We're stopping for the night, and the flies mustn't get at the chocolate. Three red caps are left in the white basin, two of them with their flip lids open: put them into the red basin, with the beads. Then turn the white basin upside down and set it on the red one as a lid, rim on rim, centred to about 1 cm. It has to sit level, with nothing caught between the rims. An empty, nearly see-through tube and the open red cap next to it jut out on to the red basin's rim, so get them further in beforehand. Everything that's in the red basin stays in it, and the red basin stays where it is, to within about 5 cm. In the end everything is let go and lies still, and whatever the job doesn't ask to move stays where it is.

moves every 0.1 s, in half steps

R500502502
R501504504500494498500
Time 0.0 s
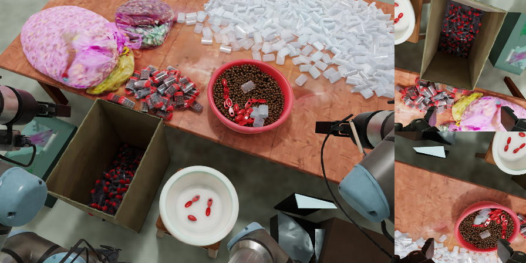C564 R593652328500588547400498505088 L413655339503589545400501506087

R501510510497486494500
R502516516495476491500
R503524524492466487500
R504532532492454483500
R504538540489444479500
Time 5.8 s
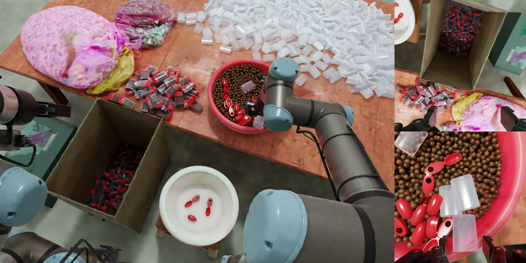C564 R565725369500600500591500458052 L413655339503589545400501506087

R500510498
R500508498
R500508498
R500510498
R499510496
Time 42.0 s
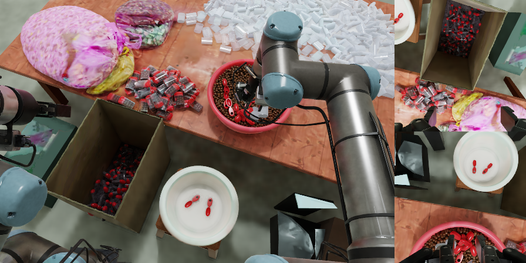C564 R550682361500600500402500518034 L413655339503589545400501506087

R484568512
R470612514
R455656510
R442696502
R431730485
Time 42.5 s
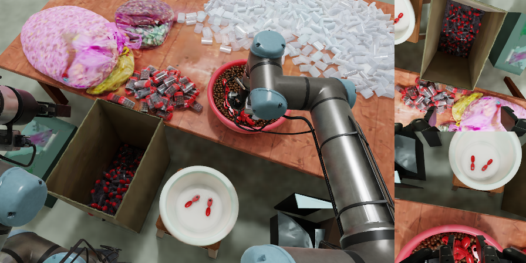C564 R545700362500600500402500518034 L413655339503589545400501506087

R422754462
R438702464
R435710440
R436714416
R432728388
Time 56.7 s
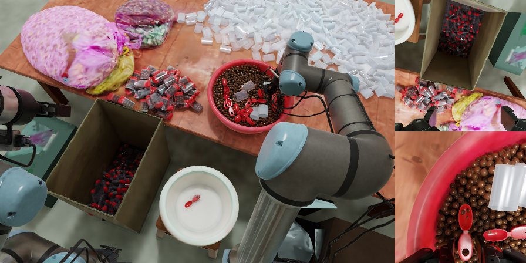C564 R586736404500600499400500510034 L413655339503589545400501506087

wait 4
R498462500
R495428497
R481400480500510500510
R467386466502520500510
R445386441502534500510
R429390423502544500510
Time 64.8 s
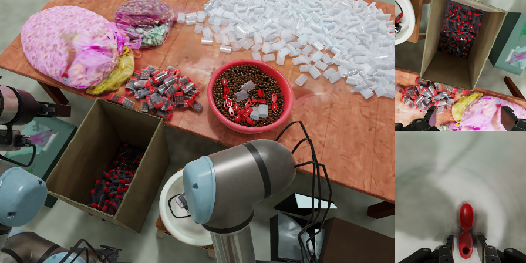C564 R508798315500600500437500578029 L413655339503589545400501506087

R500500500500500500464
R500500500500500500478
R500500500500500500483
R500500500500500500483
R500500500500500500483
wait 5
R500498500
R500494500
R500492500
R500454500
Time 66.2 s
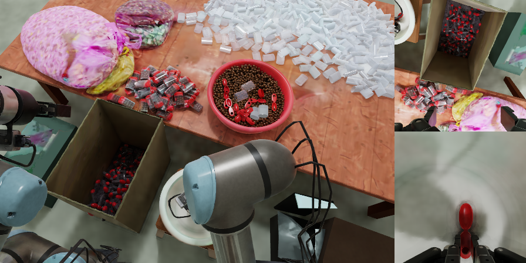C564 R508798315500600500437500578017 L413655339503589545400501506087

R500416502
R500384500
R500362500
R502350500
R502344500
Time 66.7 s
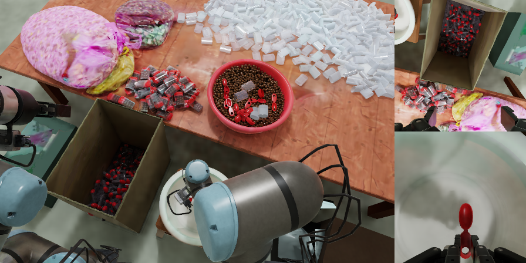C564 R508781316500600500437500578017 L413655339503589545400501506087

R508348515500498500490
R514352530500496500490
R525362563500490500490
R537370590500486500490
R544376611500484500490
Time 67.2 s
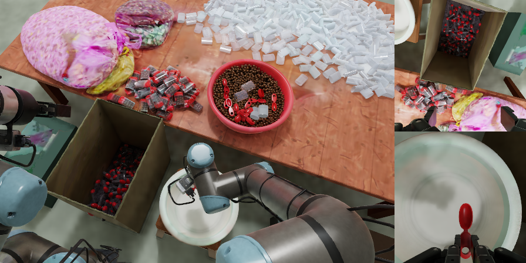C564 R510760322500600499434501576017 L413655339503589545400501506087

R550380626502482500490
R553384632502480500490
R543412603502484500490
R543412605500484500490
R545410609500484500490
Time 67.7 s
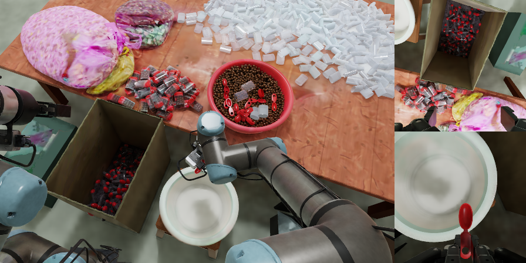C564 R517745339500600500428501569017 L413655339503589545400501506087

R549402620500482500490
R553394630500480500490
R555392634500480500490
R556392638500480500490
R543416605500484500490
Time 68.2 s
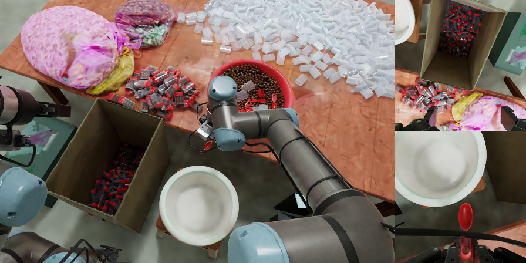C564 R524730358500600500421500562017 L413655339503589545400501506087

R545416605500484500490
R545414607500484500490
R549406618500482500490
R552398628500482500490
R555394634500480500490
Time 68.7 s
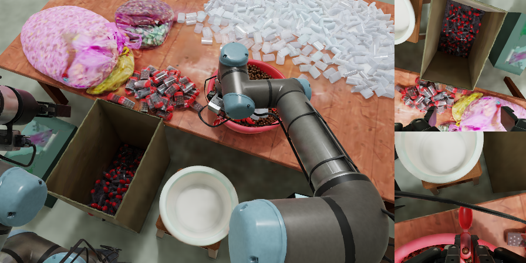C564 R531716375500600500416500555017 L413655339503589545400501506087

R556392638500480500490
R543416605500484500490
R543416605500484500490
R531442574500488500490
R523460551500492500490
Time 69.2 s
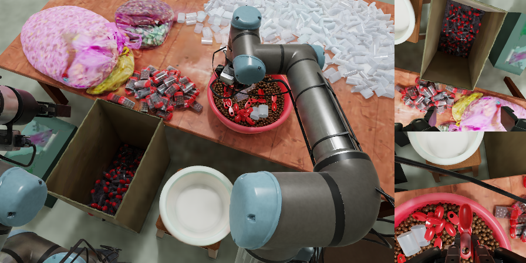C564 R538703392500600500412500547017 L413655339503589545400501506087

R514476530
R508488515
R505494507
R503498504
hold
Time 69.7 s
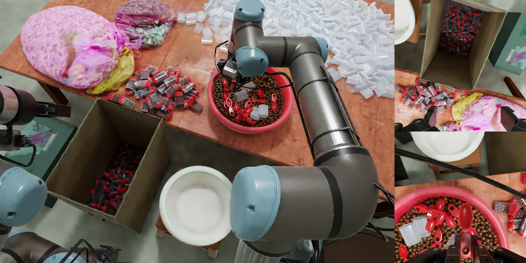C564 R539701395500600500411500546017 L413655339503589545400501506087

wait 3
R505510522
R523534576
R548570643
R572606696
R564594669
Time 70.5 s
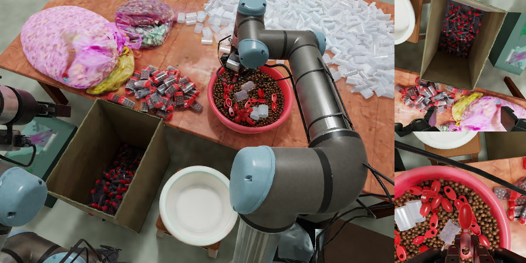C564 R543706405500600499411500546017 L413655339503589545400501506087

R570608668
R561596635
R546572597
R531548560
R517528532
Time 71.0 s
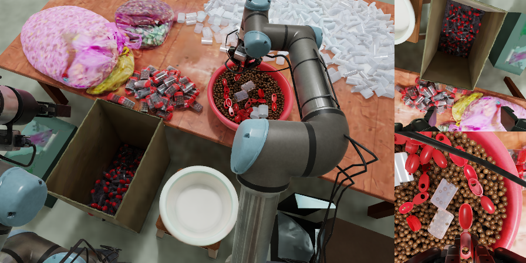C564 R552720427500600499411500546017 L413655339503589545400501506087

R508514515
R503506508
R501502504
hold
hold
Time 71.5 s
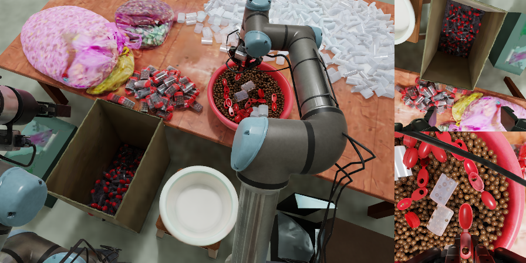C564 R553721429500600499411500546017 L413655339503589545400501506087

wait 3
R500512500
R500524500
R500536498
R500546498
R500550498
R500550498
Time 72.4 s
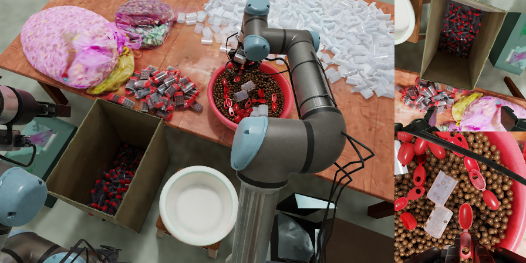C564 R553726429500600500411500546017 L413655339503589545400501506087

R500548498
R500536498500500500517
R500526498500500500517
R500516498500500500517
R500510498500500500517
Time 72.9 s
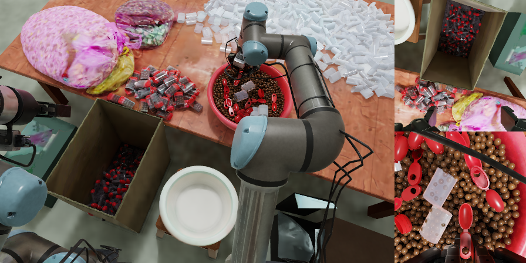C564 R553731429500600500411500546025 L413655339503589545400501506087

R500506498500500500517
R500504498
hold
hold
hold
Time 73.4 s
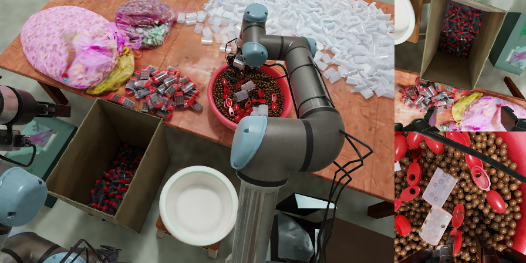C564 R553732428500600500411500546034 L413655339503589545400501506087

hold
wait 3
R498464486500494500522
R498428472500488500522
R495404436500474500522
R493390404500462500522
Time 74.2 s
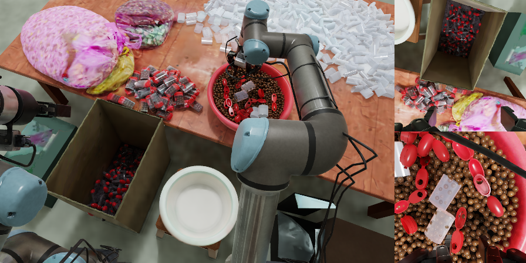C564 R552725425500600500409500541049 L413655339503589545400501506087

R489388376500450500515
R488390358500442500500
R490416386500454500500
R489418380500452500500
R490416374500450500500
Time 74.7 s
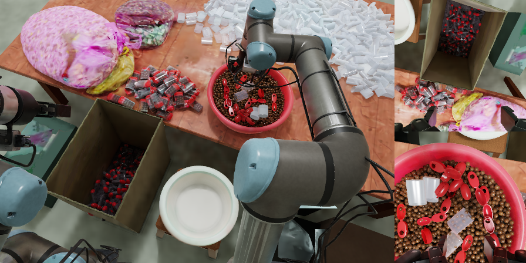C564 R551712409500600500402500519056 L413655339503589545400501506087

R489410360500444500500
R487402348500440500500
R489424380500452500500
R489422376500450500500
R490418372500448500500
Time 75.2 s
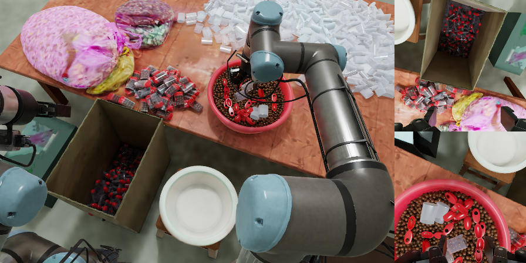C564 R549699390500600500400500492056 L413655339503589545400501506087

R489410360500444500500
R487402348500440500500
R489424380500452500500
R492448416500466500500
R495470452500480500500
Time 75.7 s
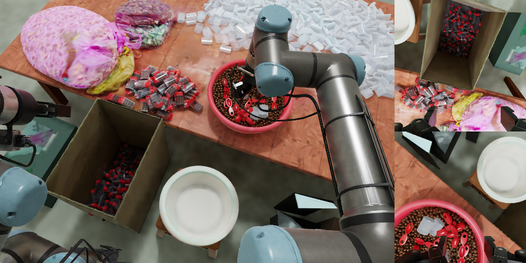C564 R548686370500600500407500464056 L413655339503589545400501506087

R499486476500490500500
R498494488
R499498494
hold
hold
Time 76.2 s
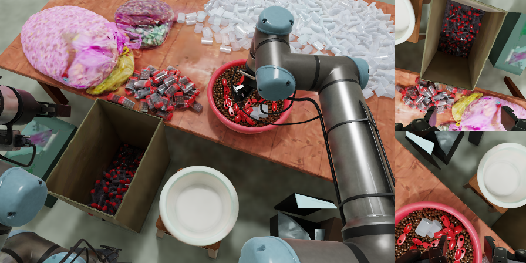C564 R547684367500600500408500461056 L413655339503589545400501506087

R501502504
R501502504
R501502504
R501502504
R501502504
hold
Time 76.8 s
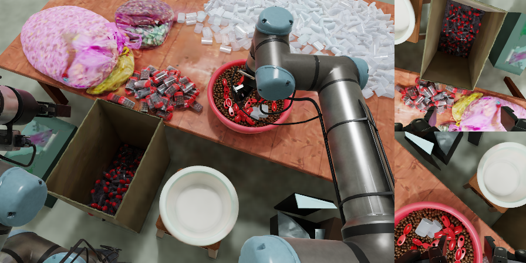C564 R547684367500600500408500462056 L413655339503589545400501506087

hold
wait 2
R500508498
R499534494
R498574488
R496622474
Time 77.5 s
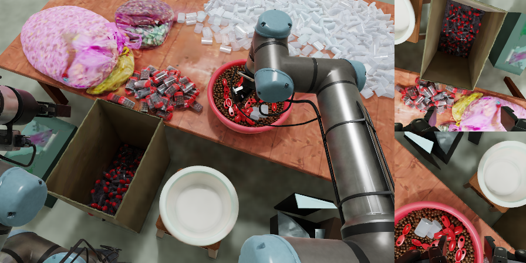C564 R547688367500600500408500461056 L413655339503589545400501506087

R494666456
R491704435
R489730409
R491682420
R490690398
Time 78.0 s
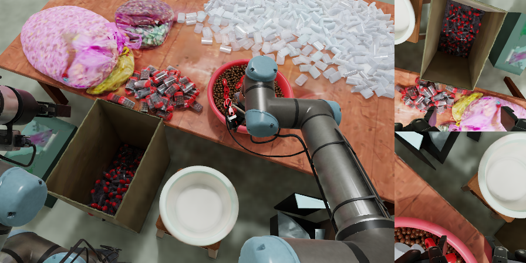C564 R546716358500600500408500461056 L413655339503589545400501506087

R488692374
R487700348
R490658372
R491650360
R490634354
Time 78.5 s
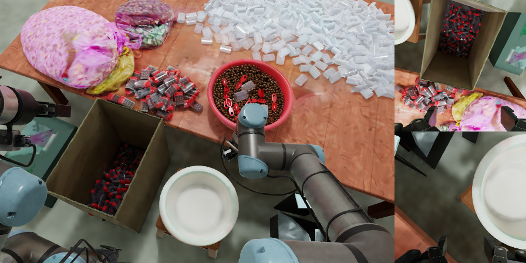C564 R545743340500600500408500461056 L413655339503589545400501506087

R491624352
R491606360
R492580388
R495550422
R497528452
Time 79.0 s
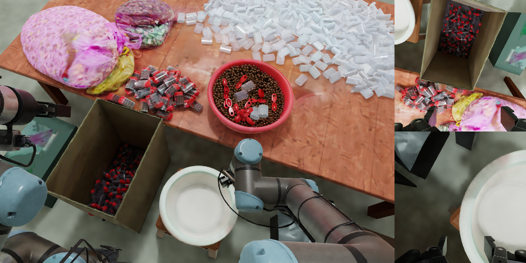C564 R544757322500600500408500461056 L413655339503589545400501506087

R498514474
R498506486
R499504492
R499502496
hold
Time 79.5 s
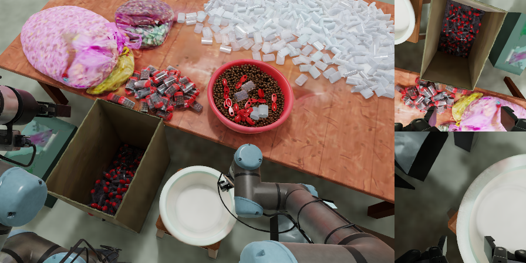C564 R544759319500600500408500461056 L413655339503589545400501506087

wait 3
R500510502
R500522502
R500534502
R500544500
R500538498
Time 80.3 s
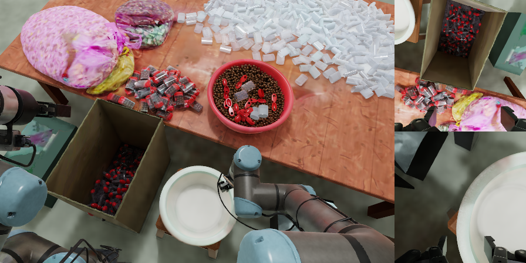C564 R544762319500600500408500461056 L413655339503589545400501506087

R500540498
R500542498
R500546498
R500546500
R500546500
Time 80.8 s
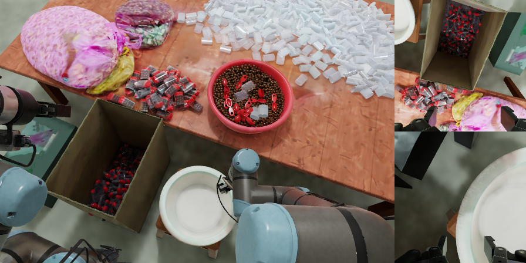C564 R544768319500600500408500461056 L413655339503589545400501506087

R500546498
R500544498
R500544498
R500544498
R500542498
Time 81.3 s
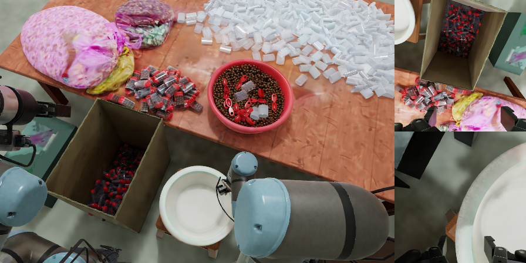C564 R544775319500600500408500461056 L413655339503589545400501506087

R500532498
R500522498
R500514498500500500460
R500508498500500500460
R500504498500500500460
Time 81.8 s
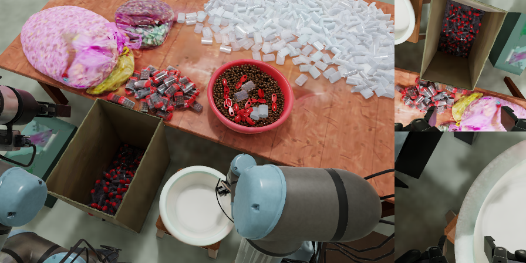C564 R544778319500600500408500461052 L413655339503589545400501506087

hold
R500500500500500500460
R500498500500500500467
R500498500500500500473
R500498500500500500473
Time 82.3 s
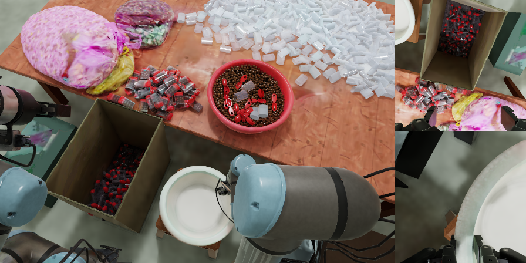C564 R544778319500600500408500461028 L413655339503589545400501506087

R500498500500500500473
hold
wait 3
R500486502
R500474500498500502490
R500452500497500508490
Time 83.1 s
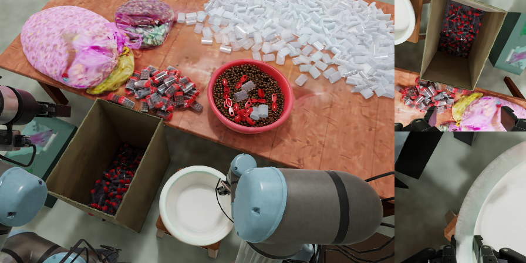C564 R544777319500600500408500461027 L413655339503589545400501506087

R498434502494500513490
R498414502493500519490
R498402502489500524490
R503390506489500524476
R507382509491500523476
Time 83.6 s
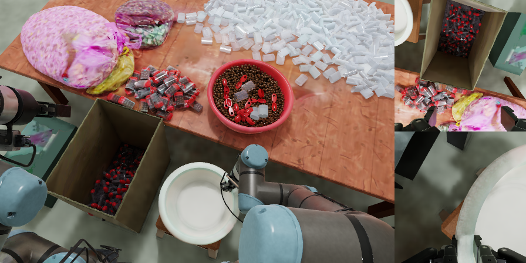C564 R543766319492600496408491462024 L413655339503589545400501506087

R517374518494500517476
R524368525496500513490
R536364537499500508490
R545362546
R554360555
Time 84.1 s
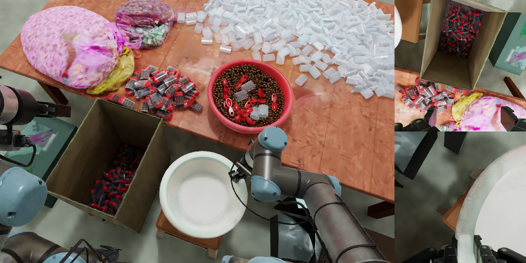C564 R547745323484599493409483462024 L413655339503589545400501506087

R561360560
R563360564
R566360566
R568362565
R568362567
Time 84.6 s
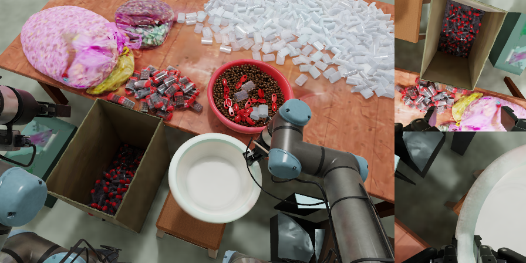C564 R557724333484598493409482462024 L413655339503589545400501506087

R568362567
R568362567
R568362567
R568362567
R552396551
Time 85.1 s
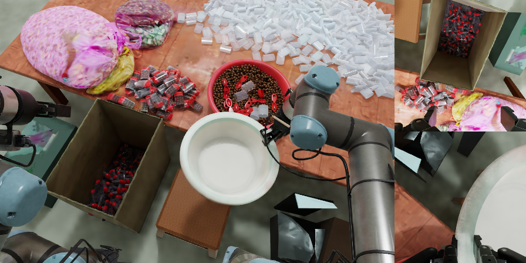C564 R566706342484598494409482462024 L413655339503589545400501506087

R537428535
R521460521
R512480510
R507492505
R505498503
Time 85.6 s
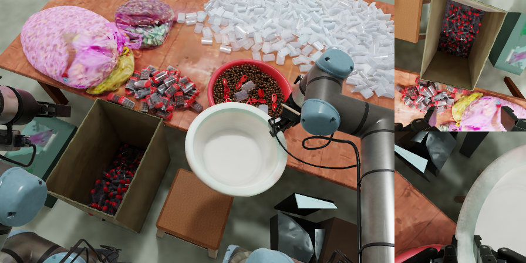C564 R570697346484598494409482462024 L413655339503589545400501506087

hold
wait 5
L496502501
L488508500499496504500
L474516500497492510500
L456526500495488519500
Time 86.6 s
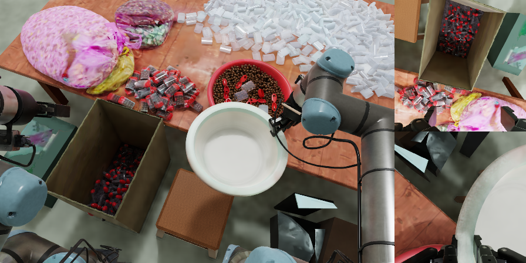C564 R570697346484598494409482462024 L412655339502589545400500505087

L435536499492482529500
L415542498491478538500
L398544496490474546500
L382540496491472554500
L370534494494472561500
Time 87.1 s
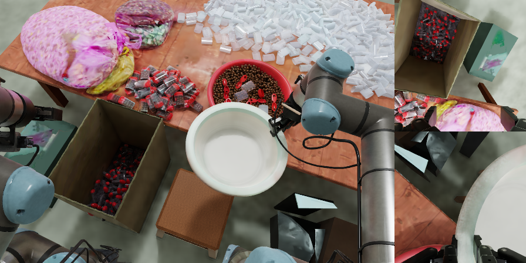C564 R570697346484598494409482462024 L399661339479589540402479493087

L360522495496472569500
L356506496498474575500
L357488500501476583500
L364468507504480586500
L373448516509486590500
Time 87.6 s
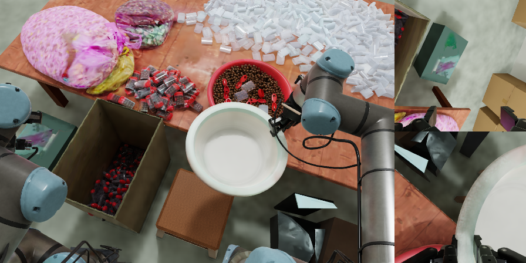C564 R570697346484598494409482462024 L377662338441573534420444481087

L390430525511494593500
L410414537515500595500
L434402548517508595500
L462392558519516592500
L489390568521524590500
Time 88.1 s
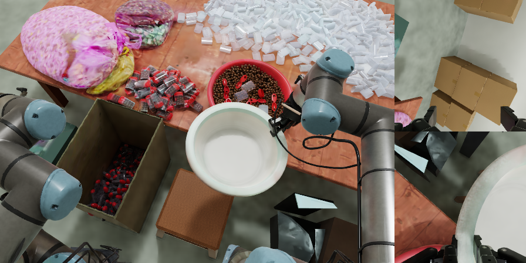C564 R570697346484598494409482462024 L364651343415539536451416475087

L517390576520532586500
L542396581519538580500
L566406584518542574500
L584418583518546568500
L596430579515548563500
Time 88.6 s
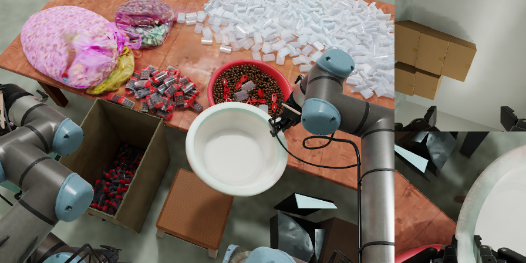C564 R570697346484598494409482462024 L369633355417494555488405471087

L603444574514548555500
L606458566511546549500
L603470556508542541500
L591480546507536533500
L578488536504530526500
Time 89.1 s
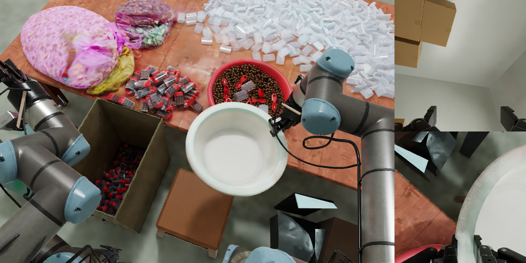C564 R570697346484598494409482462024 L384627365436472571504406466087

L558494526502522518500
L539498517502514512500
L521500509501508506500
L511502505
L506502503
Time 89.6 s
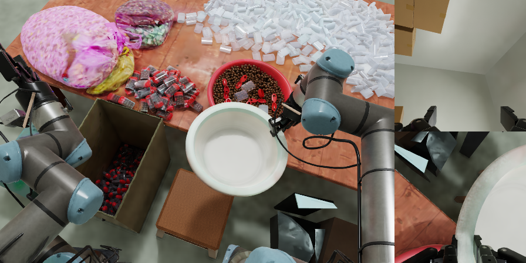C564 R570697346484598494409482462024 L390626367443467575507407465087

L504502501
hold
hold
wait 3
L502500502500502502500
L515498506501506506500
